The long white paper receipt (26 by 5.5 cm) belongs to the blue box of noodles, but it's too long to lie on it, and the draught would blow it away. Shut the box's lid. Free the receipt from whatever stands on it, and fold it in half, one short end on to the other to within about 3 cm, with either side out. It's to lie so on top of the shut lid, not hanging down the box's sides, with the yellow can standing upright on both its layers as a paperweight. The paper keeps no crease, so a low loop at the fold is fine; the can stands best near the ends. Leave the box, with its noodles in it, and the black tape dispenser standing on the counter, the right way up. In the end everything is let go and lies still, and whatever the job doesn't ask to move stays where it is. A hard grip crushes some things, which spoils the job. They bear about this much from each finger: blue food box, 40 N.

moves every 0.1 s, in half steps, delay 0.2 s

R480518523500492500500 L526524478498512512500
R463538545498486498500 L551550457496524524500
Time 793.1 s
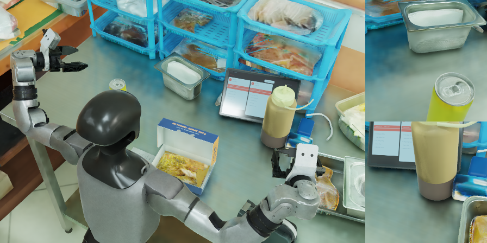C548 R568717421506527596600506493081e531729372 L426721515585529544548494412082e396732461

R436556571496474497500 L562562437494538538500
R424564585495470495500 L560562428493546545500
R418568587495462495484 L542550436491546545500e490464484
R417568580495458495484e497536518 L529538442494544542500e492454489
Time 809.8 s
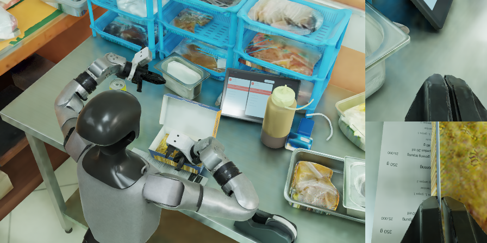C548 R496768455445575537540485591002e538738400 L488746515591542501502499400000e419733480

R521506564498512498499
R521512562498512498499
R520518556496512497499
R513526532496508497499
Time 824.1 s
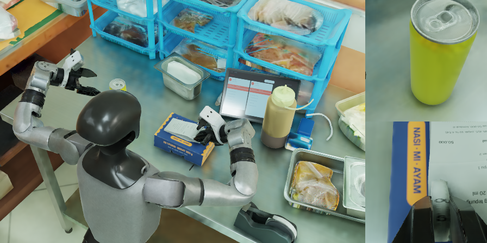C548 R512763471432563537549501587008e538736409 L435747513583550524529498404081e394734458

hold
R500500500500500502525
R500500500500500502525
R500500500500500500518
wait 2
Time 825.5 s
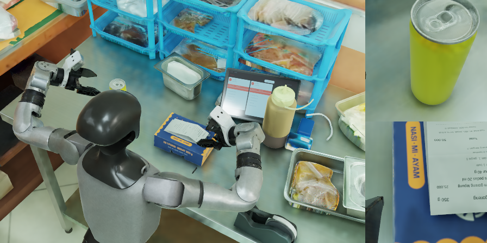C548 R518754467430555545555501584071e539734403 L435747513583550524529498404081e394734458

R509468491507504509505
R505484497503502507500
R500494498
R500494500
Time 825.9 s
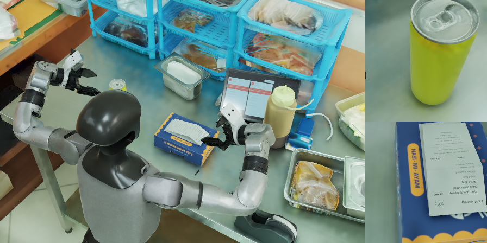C548 R521748465428549550557501582081e539732399 L435747513583550524529498404081e394734458

R500496500
R500496500
hold
hold
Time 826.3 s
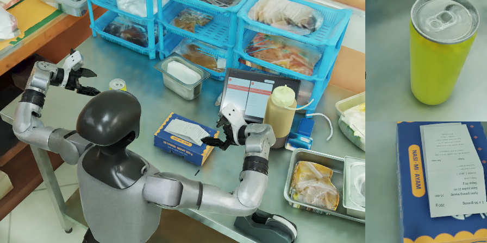C548 R521747465428548550557501582081e539732399 L435747513583550524529498404081e394734458

hold
hold
L525530506
L549560512
L571564515
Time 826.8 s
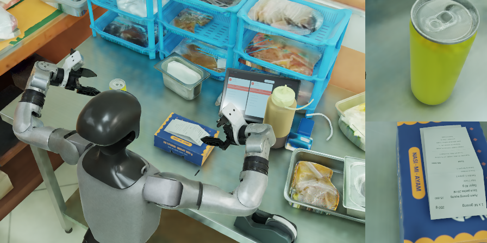C548 R521747465427548550557501582081e539732399 L435747513583550525530498404081e394735458

L575558515
L559542511
L540532506
L520518503
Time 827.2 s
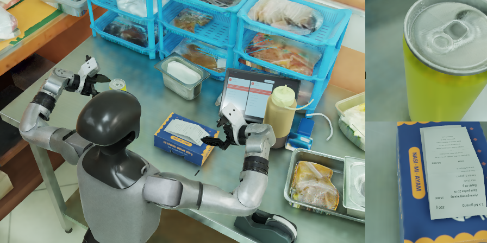C548 R521747465427548550557502582081e539732399 L446756516583550525529499404081e397738461

L510506500
L504500501502500498460
L504498501503500496460
L504496501503500496460
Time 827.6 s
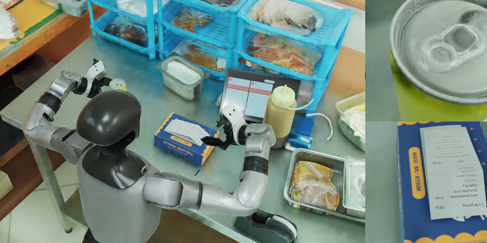C548 R521747465427548550557502582081e539732399 L449760517582551524529498404074e398740463

L502496500502500498460
L502496500502500498460
L502496500502500498460
L502496500
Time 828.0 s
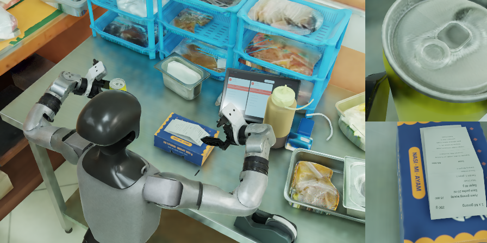C548 R521747465427548550557502582081e539732399 L450760517583551524529498404053e398740463

hold
hold
hold
hold
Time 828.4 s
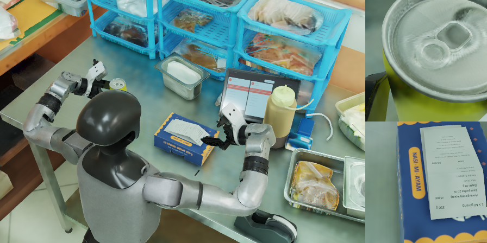C548 R521747465427548550557502582081e539732399 L450760517583550525529498404053e398739463

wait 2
L507474497
L515448492
L527422484
L534408479
L547422469498506500490
L558440462496508499490
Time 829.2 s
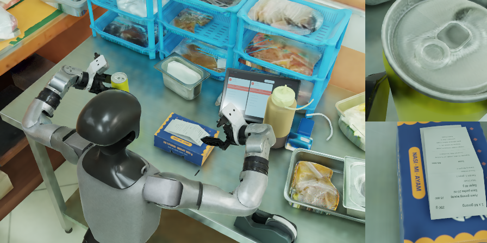C548 R521747465427548550557502582081e539732399 L453751516583550525529499404053e398736464

L574470451494514499490
L586494442494516501490
L595510436493518503490
L597516436493518505490
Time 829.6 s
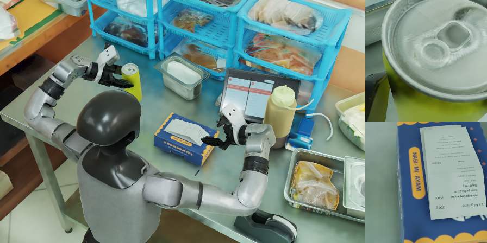C548 R521747465427548550557502582081e539732399 L464739509585548521523501403053e401730468

L597520436493518505490
L597526438491518507490
L586526442493516507490
L576522451495514507490
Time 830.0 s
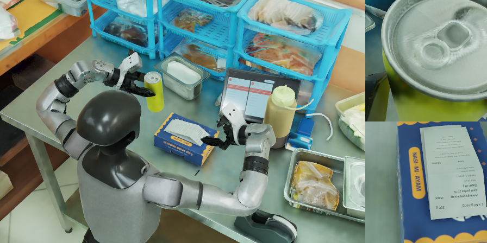C548 R521747465427548550557502582081e539732399 L482738498587548510511501401053e409730475

L556518466497508506490
L542510476497506504490
L522508491
L511502496
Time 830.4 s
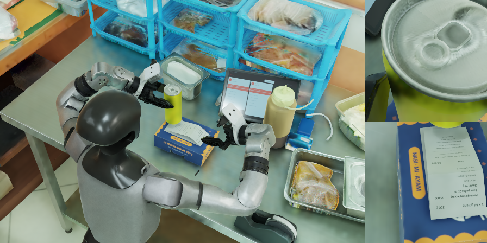C548 R521747465427548550557502582081e539732399 L495740489586550501501500400053e420732481

L504500503
L504498501
L504496501
L504496501
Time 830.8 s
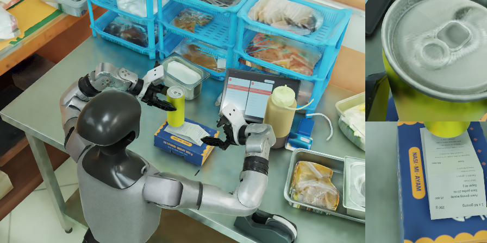C548 R521747465427548550557502582081e539732399 L497741488586552500501499400053e422733481

L504496501
hold
hold
hold
hold
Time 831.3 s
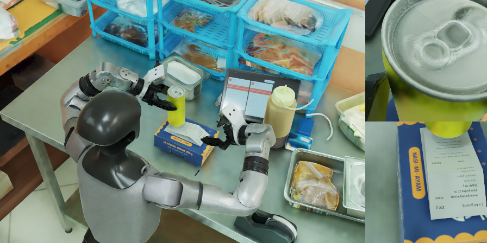C548 R521747465427548550557502582081e539732399 L497741488586551500501499400053e422733482

L500510500
L498522500
L496530501
L498526500
L500518502
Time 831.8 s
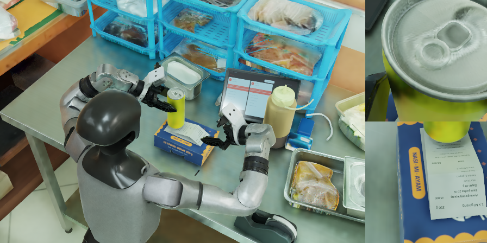C548 R521747465427548550557502582081e539732399 L497744488585552500501498400053e422734481

L500514502
L500508500
L500506500
L500504500
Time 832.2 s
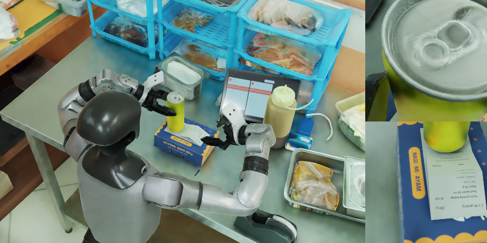C548 R521747465427548550557502582081e539732399 L497747488586551500501498400053e420736480

L500504500
L498504500
L498504500
L498504500
hold
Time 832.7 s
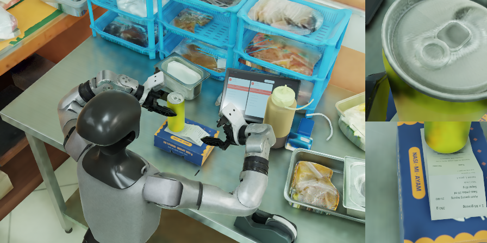C548 R521747465427548550557502582081e539732399 L497747488586551500501499400053e420737480

hold
hold
L500502500500500500530
L500502500500500500530
L500502500500500500524
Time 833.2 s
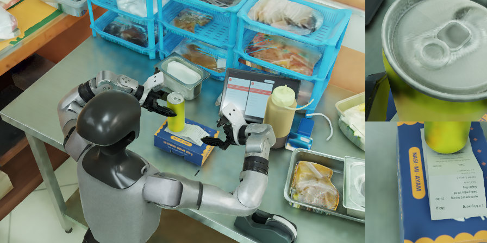C548 R521747465427548550557502582081e539732399 L497748488586550500501499400055e420737480

L500502500500500500506
hold
hold
hold
